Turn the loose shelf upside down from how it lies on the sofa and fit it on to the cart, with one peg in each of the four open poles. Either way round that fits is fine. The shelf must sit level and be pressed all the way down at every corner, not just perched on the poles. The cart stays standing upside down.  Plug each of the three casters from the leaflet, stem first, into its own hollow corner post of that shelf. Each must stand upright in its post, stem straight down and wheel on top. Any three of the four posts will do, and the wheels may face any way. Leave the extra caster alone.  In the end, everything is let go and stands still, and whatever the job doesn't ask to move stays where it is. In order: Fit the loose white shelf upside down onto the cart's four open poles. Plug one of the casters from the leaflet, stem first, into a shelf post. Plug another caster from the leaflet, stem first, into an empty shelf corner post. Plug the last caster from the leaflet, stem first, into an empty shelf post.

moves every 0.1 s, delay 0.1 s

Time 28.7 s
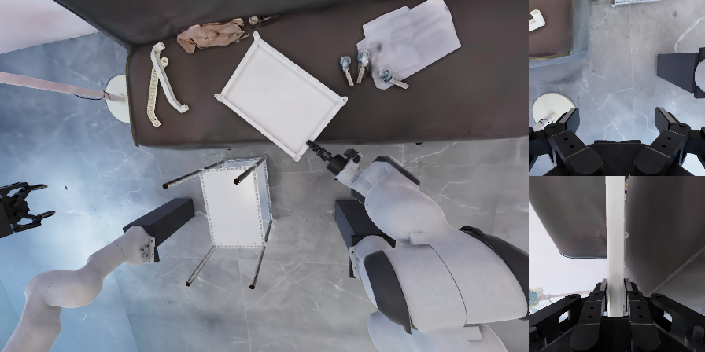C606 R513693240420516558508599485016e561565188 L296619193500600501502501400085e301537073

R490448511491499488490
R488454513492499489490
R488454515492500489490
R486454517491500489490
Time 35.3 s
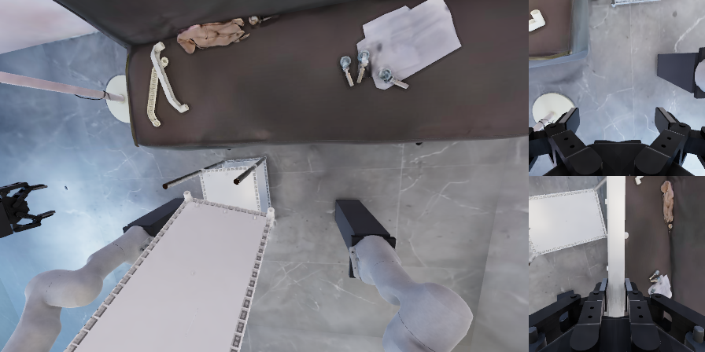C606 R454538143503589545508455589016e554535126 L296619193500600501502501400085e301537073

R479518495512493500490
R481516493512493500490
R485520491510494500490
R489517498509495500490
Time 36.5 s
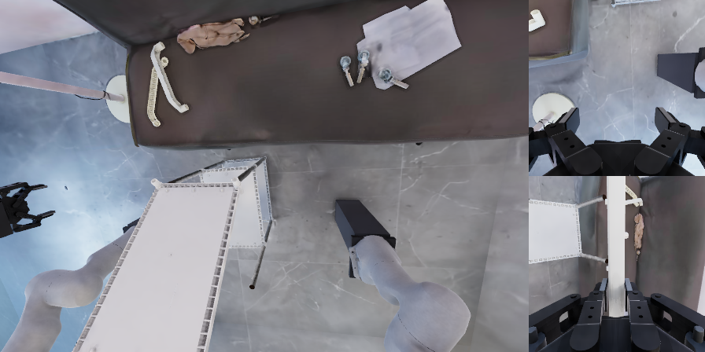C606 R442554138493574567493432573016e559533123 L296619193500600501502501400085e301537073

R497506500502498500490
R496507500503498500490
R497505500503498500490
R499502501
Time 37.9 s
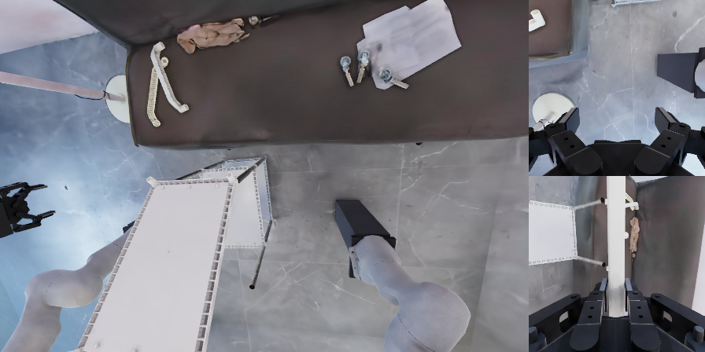C606 R440558138490571570491430571016e561532122 L296619193500600501502501400085e301537073

R502508498502499502490
R502510500
R500513501
R501515498501500500490
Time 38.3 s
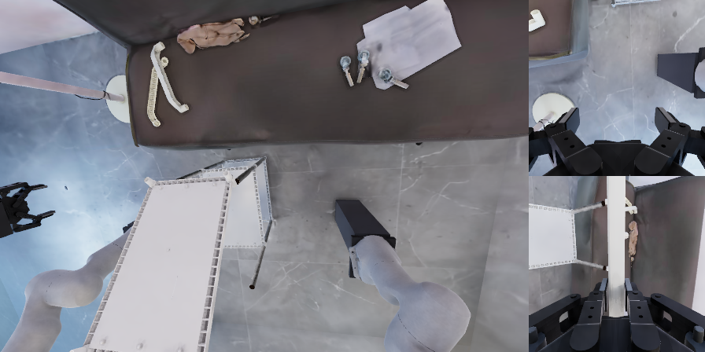C606 R441562137488569571492428569016e563532122 L296619193500600501502501400085e301537073

R501515495502500500490
R502515490504500501490
R503515488505501501490
R503520483507500501490
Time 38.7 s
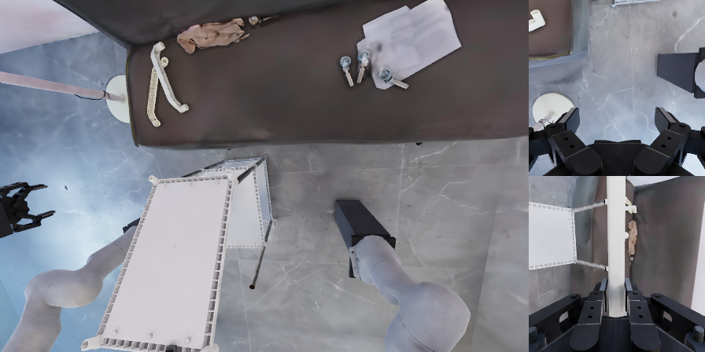C606 R441569133487566574492425566016e563532121 L296619193500600501502501400085e301537073

R503525479508500501490
R502519485506501501490
R501518486506501501490
R501520485508501501490
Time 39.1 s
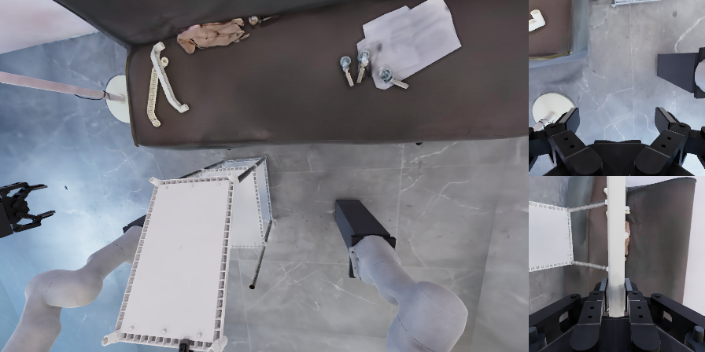C606 R442577126487559580493419558016e561532119 L296619193500600501502501400085e301537073

R502521486507500501490
R502522487507500501490
R501520488507501500490
R501521488507501500490
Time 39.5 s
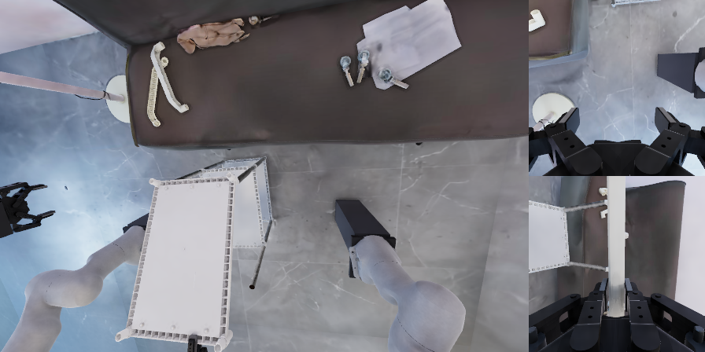C606 R443586120486550586494413549016e556534118 L296619193500600501502501400085e301537073

R502524488507501501490
R502523490507501501490
R502523489507501501490
R501526489508501501490
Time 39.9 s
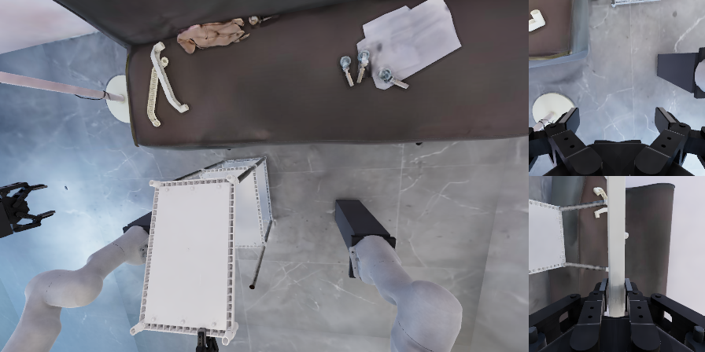C606 R443597113485540591495408539016e549538116 L296619193500600501502501400085e301537073

R501525491507501500490
R502524492506501500490
R502527492507501500490
R501527493507501501490
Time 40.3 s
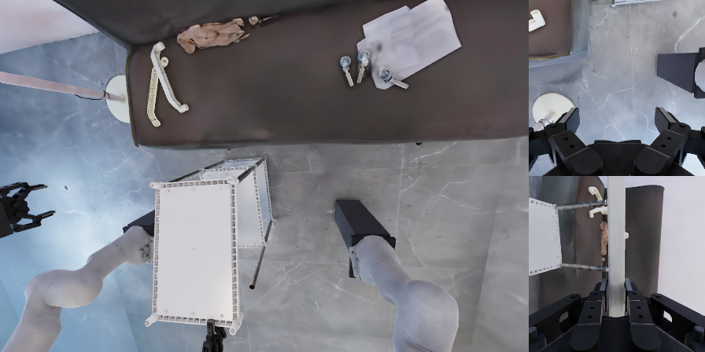C606 R444606109485531594496405531016e541543113 L296619193500600501502501400085e301537073

R501526493507501501490
R501528494507501500490
R500526495507501500490
R501527495507501500490
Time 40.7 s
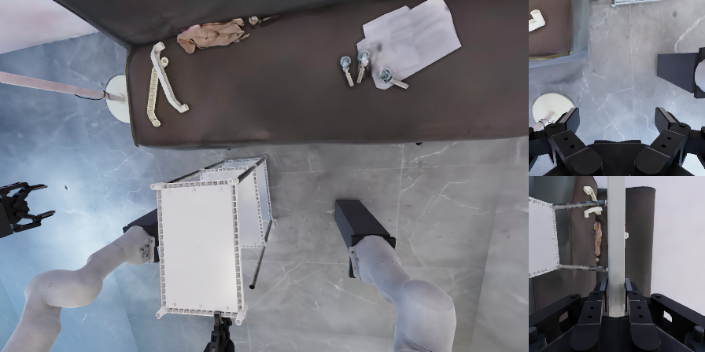C606 R444618105484521596498402521016e535549109 L296619193500600501502501400085e301537073

R501527496507501500490
R500519499505501500490
R501516500504501500490
R501515500504501500490
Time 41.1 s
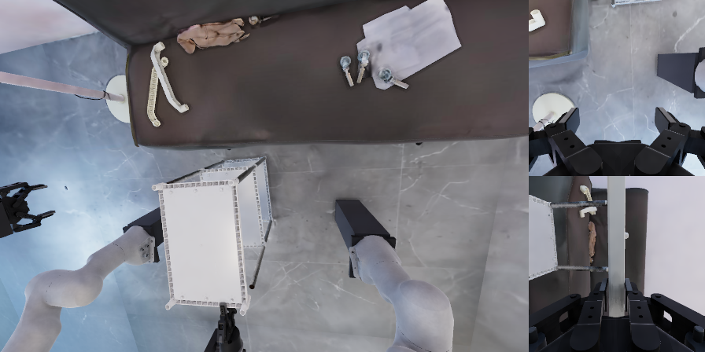C606 R445627103484514598498401514016e529556106 L296619193500600501502501400085e301537073

R501512500503501500490
R500507501
R501505501502501500490
R501505501
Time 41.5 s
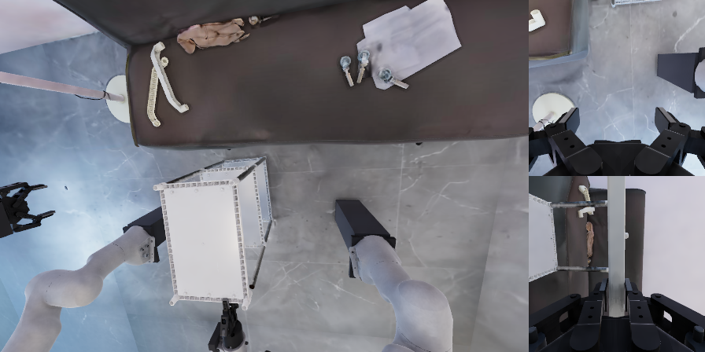C606 R445631102484511598499401511016e527559104 L296619193500600501502501400085e301537073

R501507500503501500490
R501506500503501500490
R501506500
R502503501
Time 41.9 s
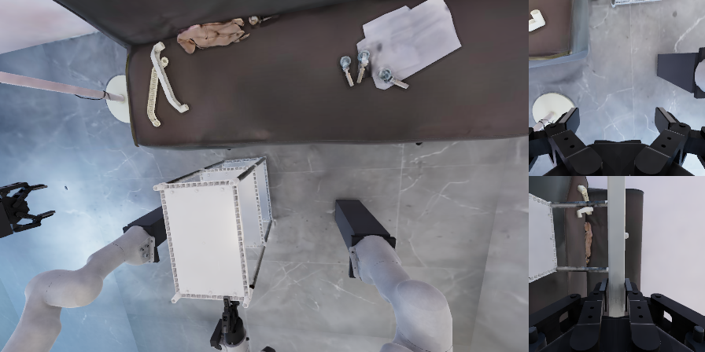C606 R445635102484508598499400508016e525561102 L296619193500600501502501400085e301537073

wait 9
R500504499502500500490
R500507498
R500510498503500500490
R499508498
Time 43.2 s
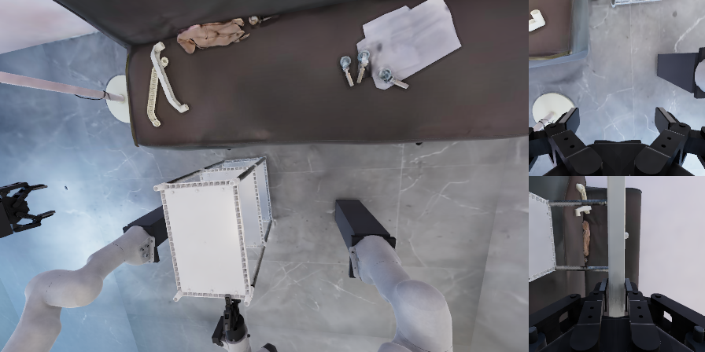C606 R445637102484506599499400505016e524563101 L296619193500600501502501400085e301537073

R499504498
R499505498501500500490
R499507498502500500490
R499507498
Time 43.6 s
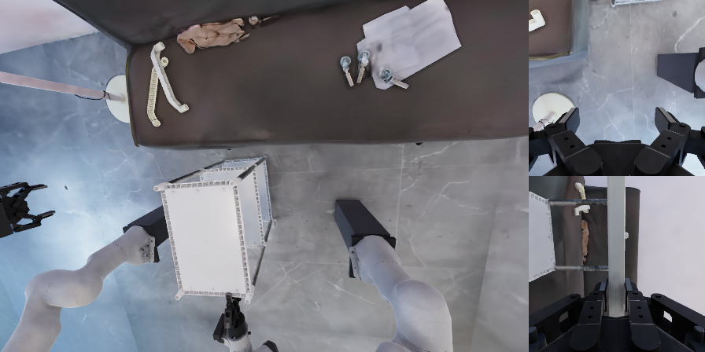C606 R445639101485504599499400504016e523565100 L296619193500600501502501400085e301537073

R499506498
R499505498501499500490
R500505498
R499504498
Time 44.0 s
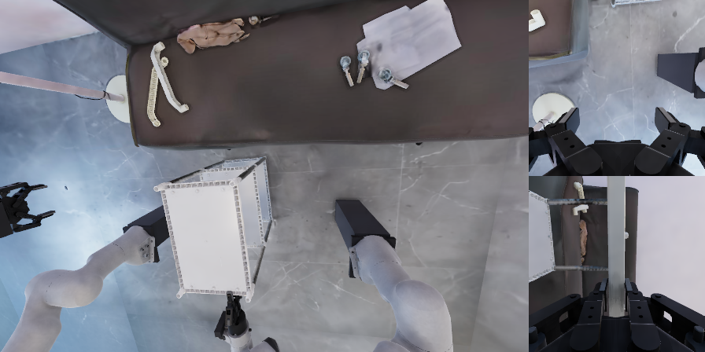C606 R445641101484502599500400502016e522567099 L296619193500600501502501400085e301537073

R499501499
hold
R499501499
R499501499
R499501499
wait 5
R500504500501500500490
R501508500
R501512500503500500490
R501513500503500500490
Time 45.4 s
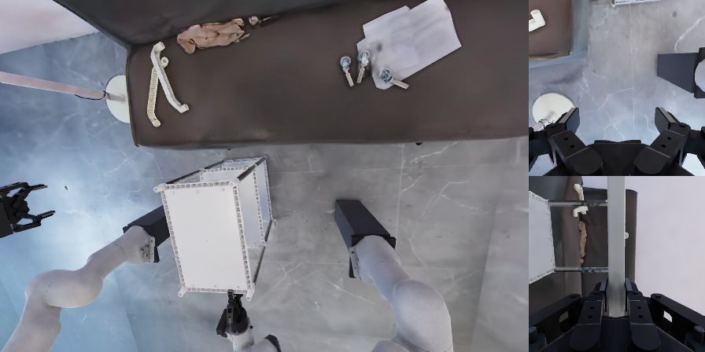C606 R445644101483500599500400500016e522569098 L296619193500600501502501400085e301537073

R500510499
R500507500
R500503500500501500514
R500501500500501500510
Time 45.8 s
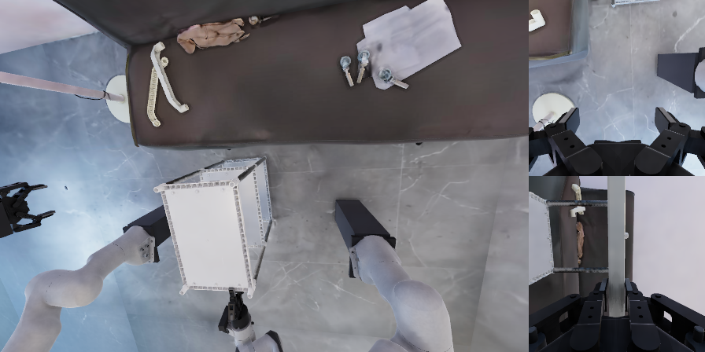C606 R445645101483498599500400498016e521571097 L296619193500600501502501400085e301537073

R500501500500501500520
R500501500500501500511
R501502500500501500506
R501502500
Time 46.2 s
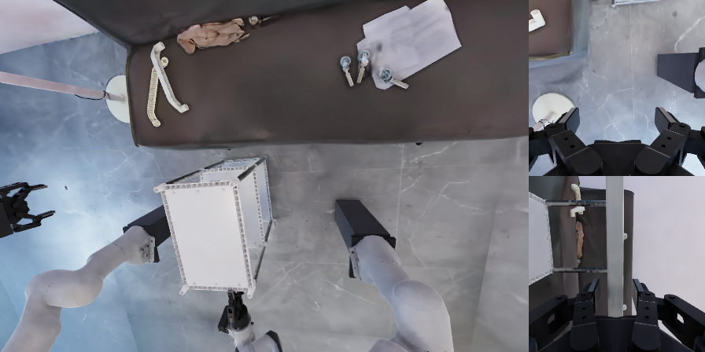C606 R445645101483498599501400498036e521571097 L296619193500600501502501400085e301537073

R501503500
R501503500
R500502500
hold
hold
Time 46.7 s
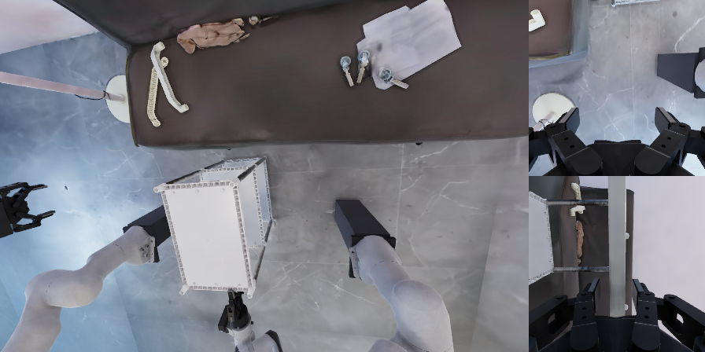C606 R445645101484498599500400498036e521571097 L296619193500600501502501400085e301537073

hold
R501501494500496500500
R501500488500492500500
R503500477500485500500
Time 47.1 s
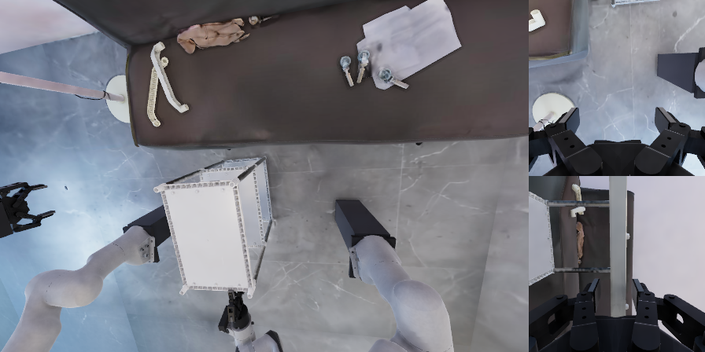C606 R445646098479498598500400498036e522570096 L296619193500600501502501400085e301537073

R504499473500482500500
R503475484499491502500
R501451498499503505500
R504444520497512508500
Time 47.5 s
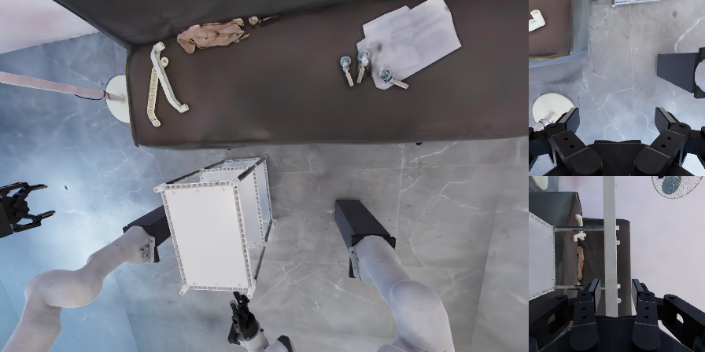C606 R447636091468497595505400498036e527563096 L296619193500600501502501400085e301537073

R513457531497514509500
R519480535498515511500
R515489530497515511500
R513494525497515511500
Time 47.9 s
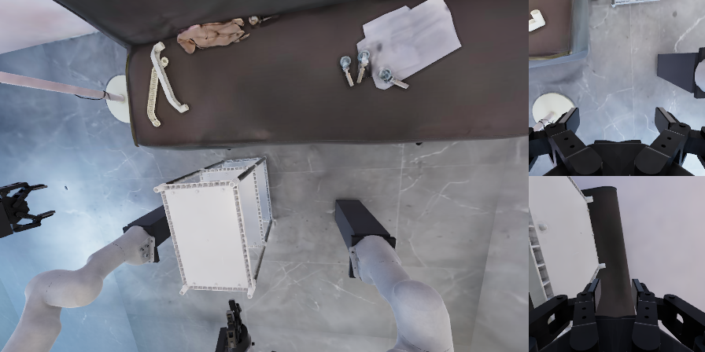C606 R452623104490498599520402500036e530557101 L296619193500600501502501400085e301537073

R513492525497515511500
R513492526497515511500
R514491527497515511500
R514491527498515511500
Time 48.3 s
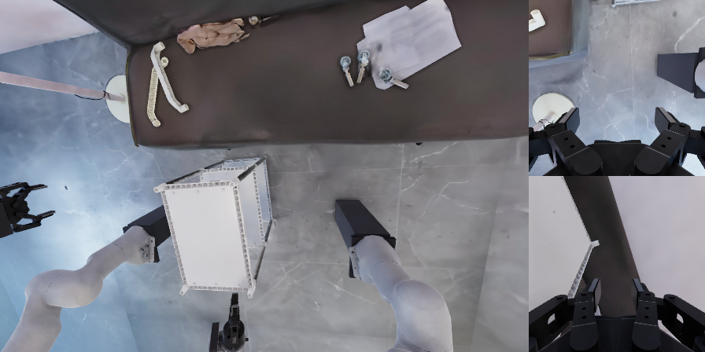C606 R458620115513502599536407497036e529556104 L296619193500600501502501400085e301537073

R514492526497515511500
R514492526497515512500
R514491526497515512500
R514492526497515511500e502493518
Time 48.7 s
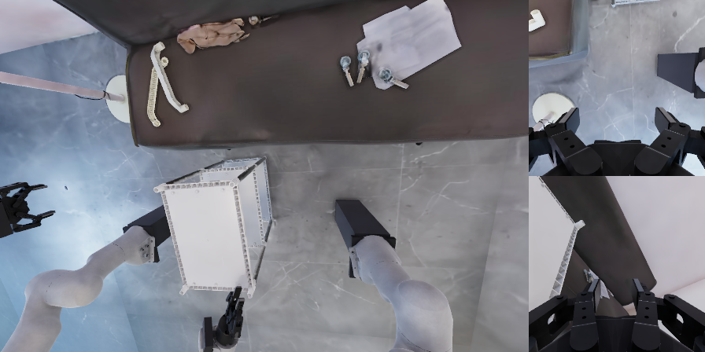C606 R464616127534510594550414491036e530553110 L296619193500600501502501400085e301537073

R513493526497515511500e503493519
R513492526497515511500
R514492525497515511500
R514492524497515512500
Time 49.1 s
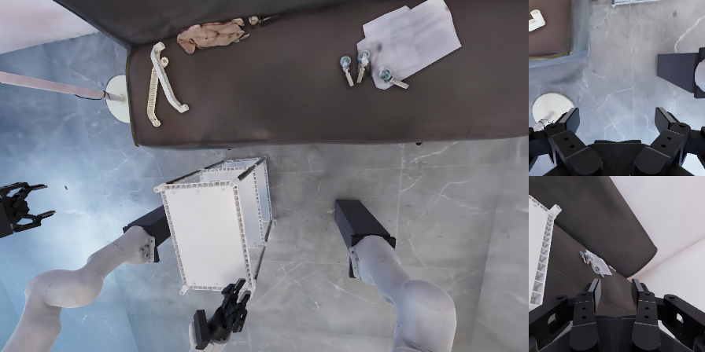C606 R469613138552520583561423481036e532550117 L296619193500600501502501400085e301537073

R513493526497515512500
R513493527497515511500
R513493526497514511500
R513493525498514512500
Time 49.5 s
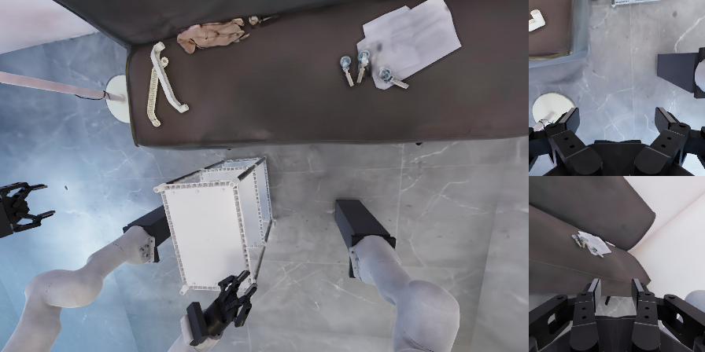C606 R474609149565533569567433469036e537545123 L296619193500600501502501400085e301537073

R513493525498515512500
R514493526497515511500
R513494526497515511500
R512493523497513511500
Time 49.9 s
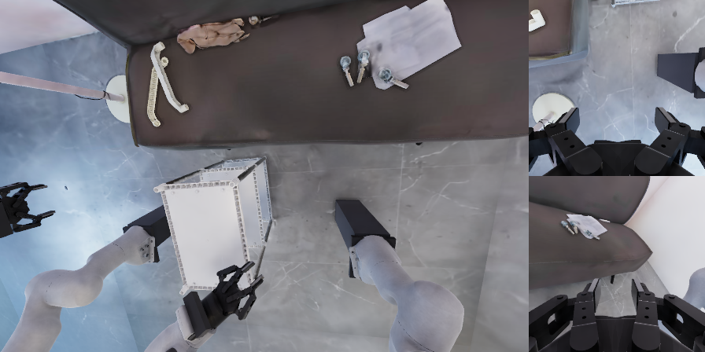C606 R479606160572547552569443456036e542541128 L296619193500600501502501400085e301537073

R510495518498511509500
R508497514499508507500
R505500507499505504500
R504499507499504504500
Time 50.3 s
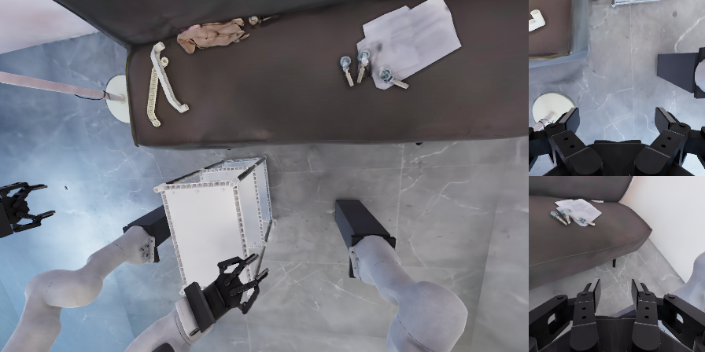C606 R482604166572555541569449448036e546539131 L296619193500600501502501400085e301537073

R505498508500504504500
R505498509499504503500
R504499508499504503500
R503499506499504503500
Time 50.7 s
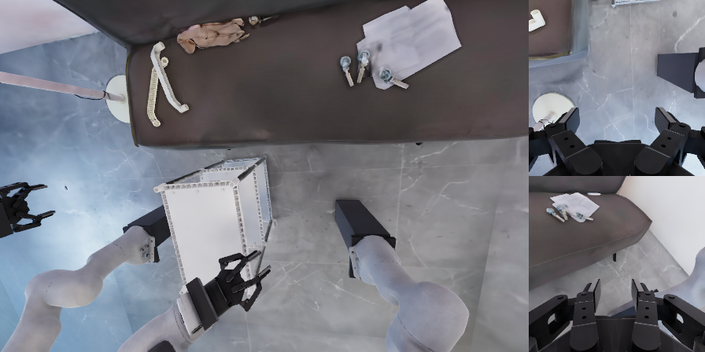C606 R484603169572559536567451444036e548538132 L296619193500600501502501400085e301537073

R503498506499503503500
R504498506499503503500
R502499505500502502500
R502500503
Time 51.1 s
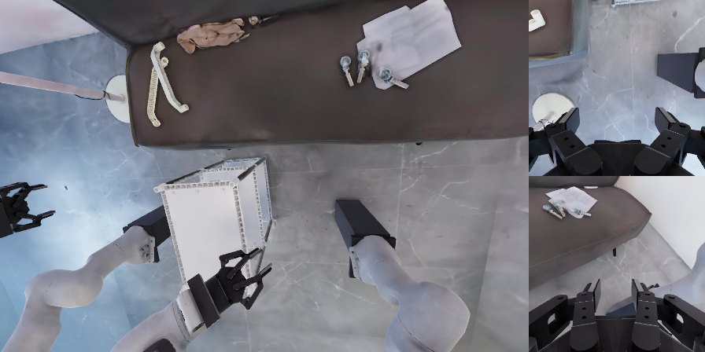C606 R485602171572562532567453442036e550537133 L296619193500600501502501400085e301537073

hold
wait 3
R499504504500502502500e499501502
R494514516500506505500e494504509
R488530534500513508500e487510519
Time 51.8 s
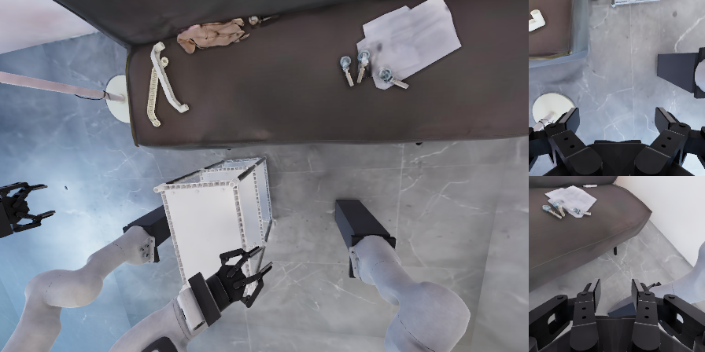C606 R484604174570564530566456439036e548538136 L296619193500600501502501400085e301537073

R483546554501520511500e479517530
R482557569502525515500e477523539
R486563582503530518500e482526547
R495567595505535519500e488531555
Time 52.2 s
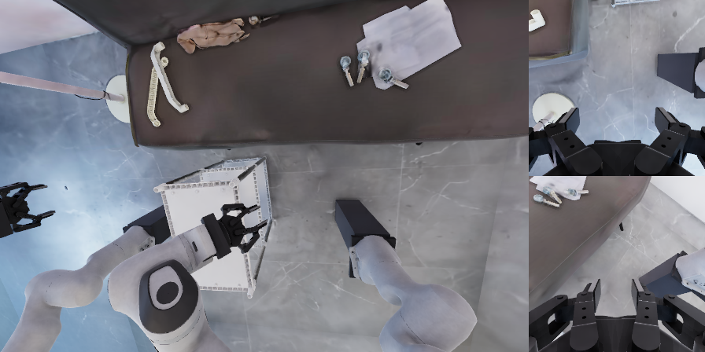C606 R478627202562578508547472416036e543546151 L296619193500600501502501400085e301537073

R506573609507540519500e493538562
R520577617509543519500e502542565
R536575620510545519500e513544564
R553571619511546517500e523546561
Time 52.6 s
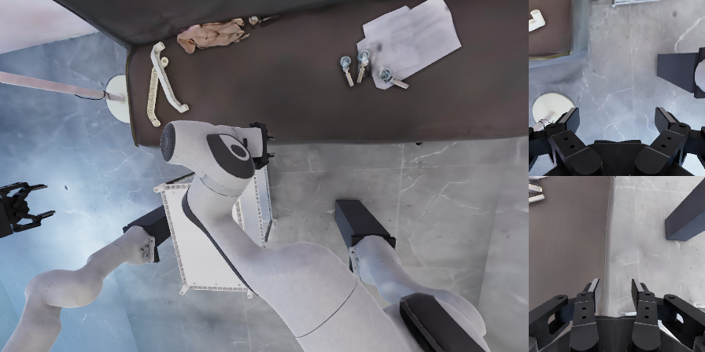C606 R487659251535593488490491401036e544562176 L296619193500600501502501400085e301537073

R568567614512546514500e531548556
R579562603512543512500e536547548
R584555587512540510500e538542538
R583546570511535508500e537536528
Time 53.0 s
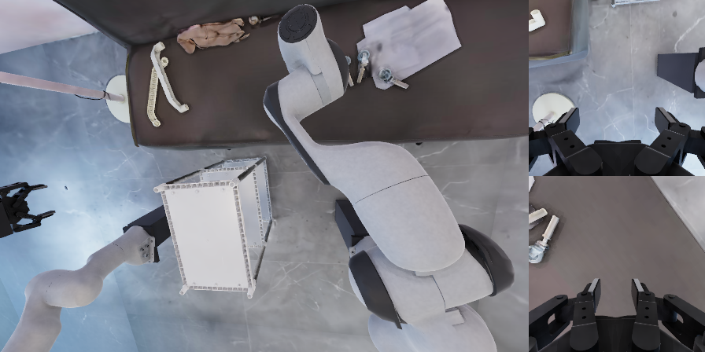C606 R521686296508599491431499428036e558580196 L296619193500600501502501400085e301537073

R573536552509528506500e532531521
R555526536507521504500e524524513
R530514519504512502500e513514507
R507504507501504501500e502506502
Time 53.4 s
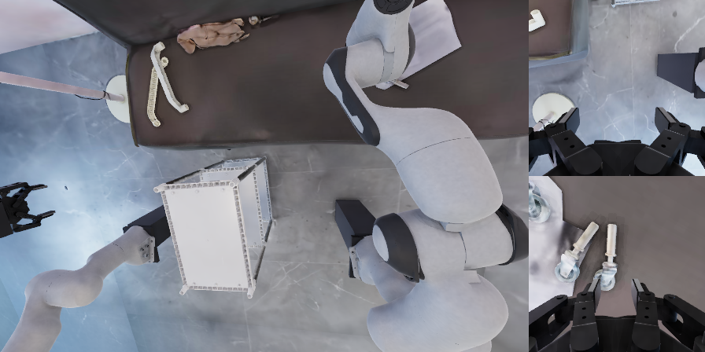C606 R546698312500600500411500454036e569589203 L296619193500600501502501400085e301537073

R497499501
hold
R501502500
hold
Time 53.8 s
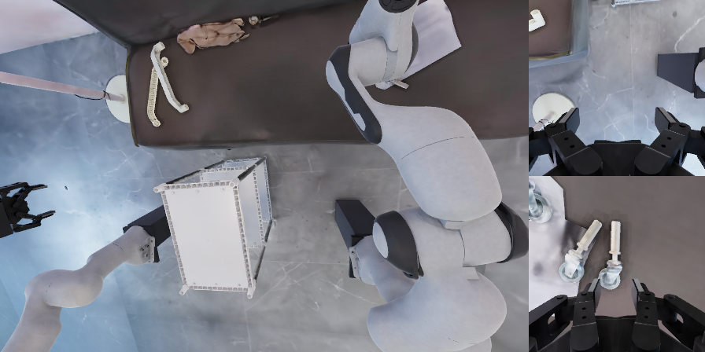C606 R546698312500600500411500455036e569590204 L296619193500600501502501400085e301537073

hold
hold
hold
hold
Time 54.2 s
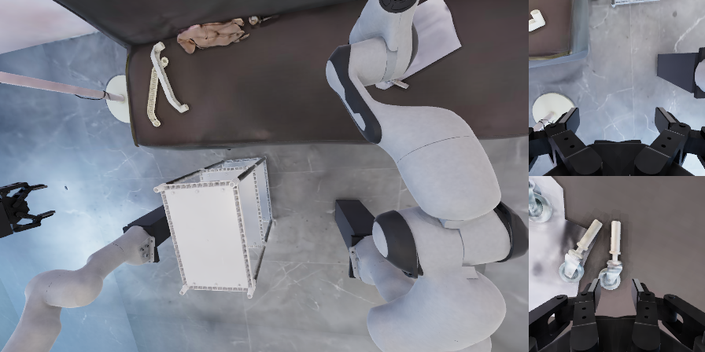C606 R545698313500600500411500454036e569591204 L296619193500600501502501400085e301537073

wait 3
R503512497500501500500
R504523494500502500500
R505532493501503500500
R505530494501503500500
R503522496
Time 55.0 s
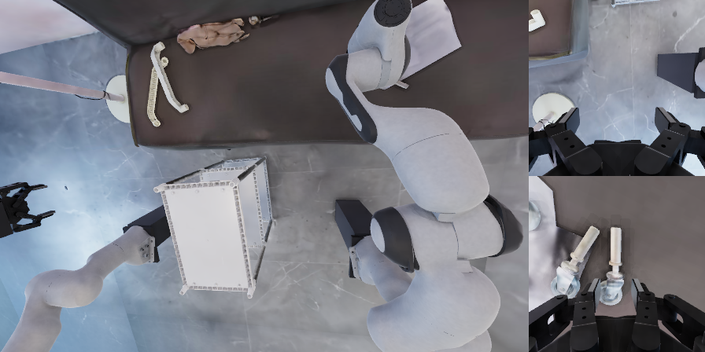C606 R547709310500600500410500457036e569594205 L296619193500600501502501400085e301537073

R501518498
R500514500
R500512500
R499507501
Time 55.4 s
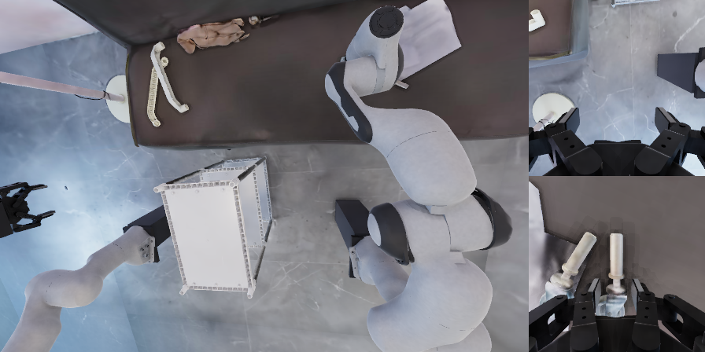C606 R548715309500600500409500458036e569598205 L296619193500600501502501400085e301537073

R499504501
R499501501500500500464
R500501500500500500464
R500500500500500500468
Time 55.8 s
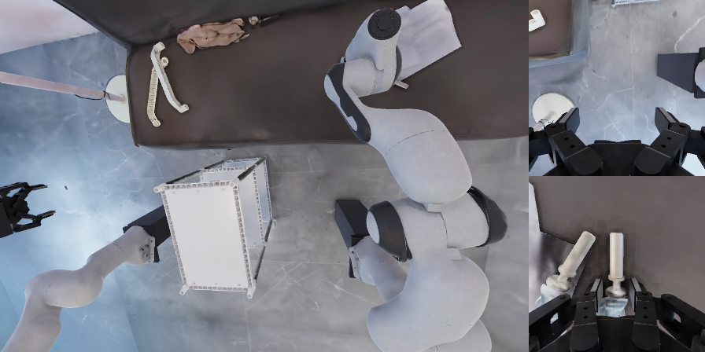C606 R548716309500600500409500458022e569599205 L296619193500600501502501400085e301537073

R500500500500500500478
R500500500500500500479
R500500500500501500479
hold
hold
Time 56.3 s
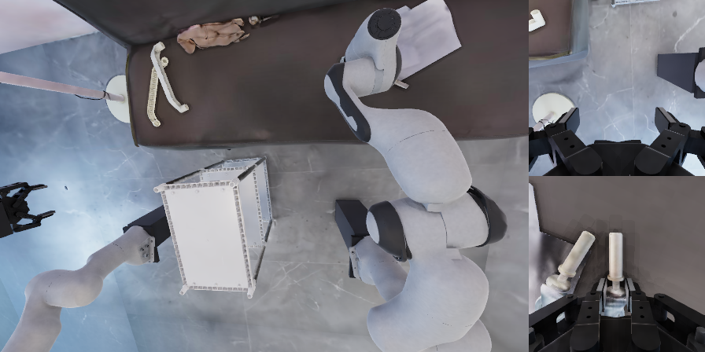C606 R548716309500600500409500458021e569599205 L296619193500600501502501400085e301537073

hold
hold
R500492500
R500485500
R500469499
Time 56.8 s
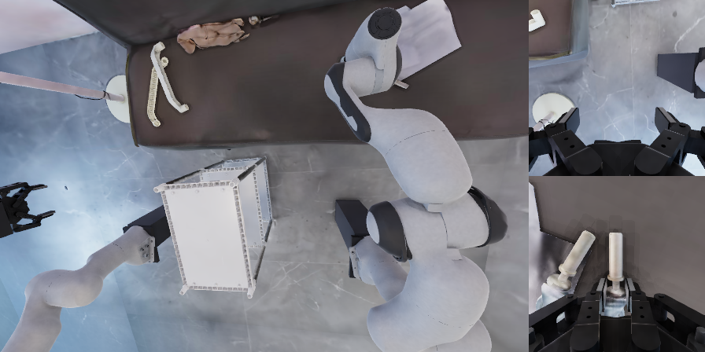C606 R548714310500600500409500458021e569596205 L296619193500600501502501400085e301537073

R500460498
R500449498499497503490
R500445497498494505490
R503446486496490510490
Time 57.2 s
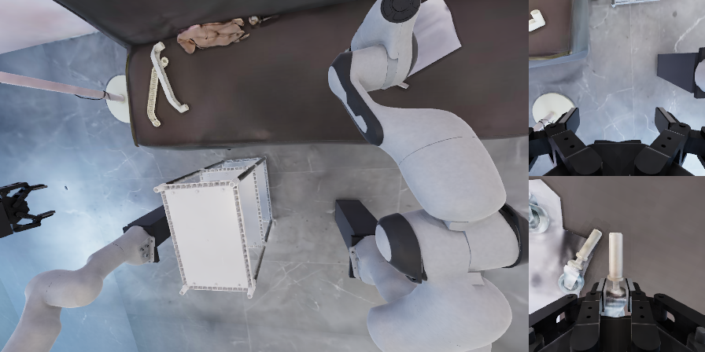C606 R547694310497600499411497454021e572584202 L296619193500600501502501400085e301537073

R505449474495487513490
R506457462494486514490
R507460457495487513490
R505463455495487513490
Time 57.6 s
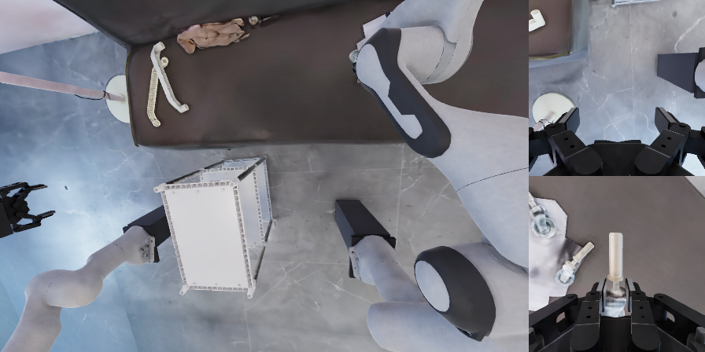C606 R550675297480597488424477439021e581567195 L296619193500600501502501400085e301537073

R506462455496487513490
R507461456495487513490
R507461456495487514490
R507462456495487514490
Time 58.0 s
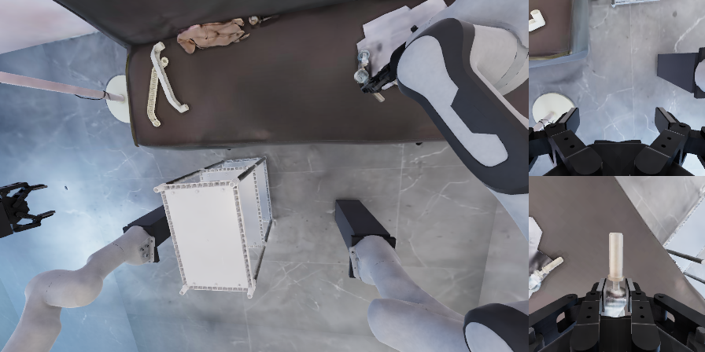C606 R553658279466591476444460428021e589553185 L296619193500600501502501400085e301537073

R507462457495487513490
R507462457495487513490
R506461457495486513490
R507461456496487513490
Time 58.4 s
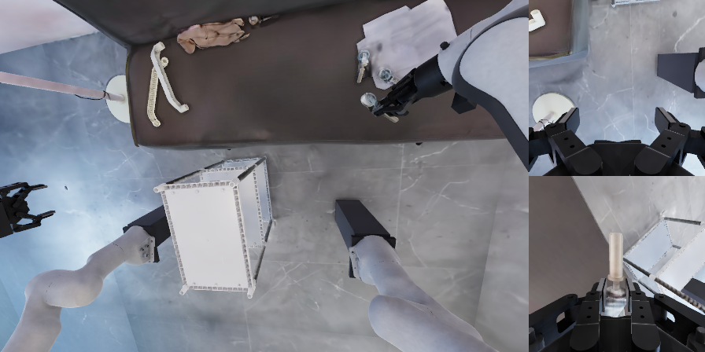C606 R557642261456581461468445422021e593545175 L296619193500600501502501400085e301537073

R507461456496487513490
R503477475497493508490
R501495493499499502490
R497505503
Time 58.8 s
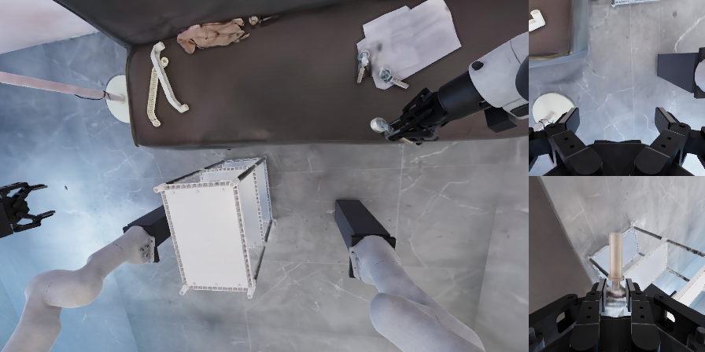C606 R560632250452574453483440422021e594540169 L296619193500600501502501400085e301537073

R497502500
R499498500
hold
hold
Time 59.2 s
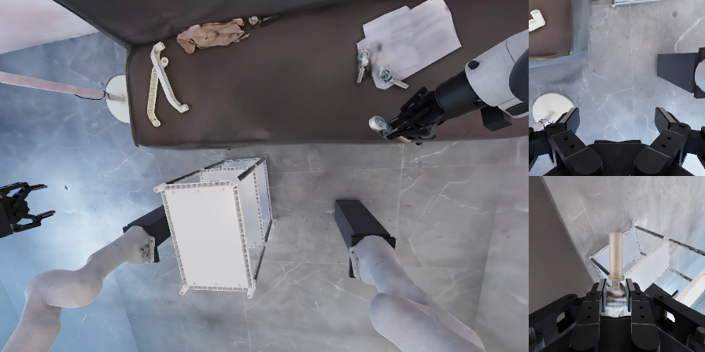C606 R559632250452574453483440422021e594541170 L296619193500600501502501400085e301537073

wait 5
R494500500500498502490e499502503
R475499498500494508490e496504508
R450498496499489515490e491509515
R428496493499485521490e484514522
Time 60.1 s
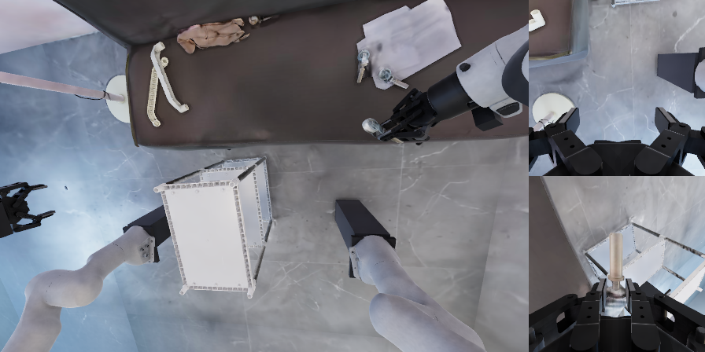C606 R548631248448568449497438421021e591542172 L296619193500600501502501400085e301537073

R414493489499482526490e478517525
R404489482499481531490e472519525
R399486475499481534490e466522524
R399485468499482535490e461524521
